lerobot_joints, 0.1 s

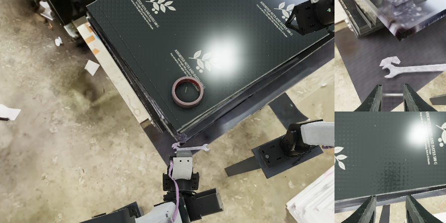R joints -12 74 90 -80 -6 -11, 272 -349 301, 45 2 -89, 2 -100 -1, 30. L joints -97 95 31 -8 -52 -66, 98 36 40, 75 -29 -59, -37 -93 -1, 21. Camera 25 106 814, 29 -12 -95, -39 -92 0
{"right_j1.pos": -12.0, "right_j2.pos": 74.2, "right_j3.pos": 90.0, "right_j4.pos": -79.5, "right_j5.pos": -6.5, "right_j6.pos": -11.4, "right_grip.pos": 33, "left_j1.pos": -97.3, "left_j2.pos": 94.6, "left_j3.pos": 31.0, "left_j4.pos": -7.9, "left_j5.pos": -51.9, "left_j6.pos": -66.4, "left_grip.pos": 24}

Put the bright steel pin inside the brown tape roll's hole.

{"right_j1.pos": -12.0, "right_j2.pos": 74.2, "right_j3.pos": 90.0, "right_j4.pos": -79.5, "right_j5.pos": -6.5, "right_j6.pos": -11.4, "right_grip.pos": 34, "left_j1.pos": -97.6, "left_j2.pos": 90.2, "left_j3.pos": 32.9, "left_j4.pos": -11.8, "left_j5.pos": -49.2, "left_j6.pos": -61.1, "left_grip.pos": 19}
